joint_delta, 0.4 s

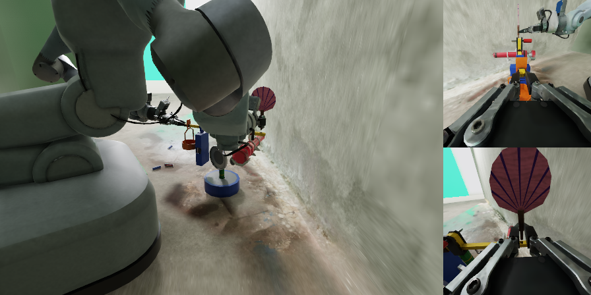R joints -54 32 -30 108 40 20 19, 467 -103 344, 84 52 -15, 53 -85 1, 11. L joints 100 -51 -36 -93 -30 -27 56, 288 197 277, 52 -83 -17, -85 -53 0, 12. Camera -104 -749 558, 49 79 -36, 85 -52 0

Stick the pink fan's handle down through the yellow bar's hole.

R497511499483491514497489 L500500500500500500500488
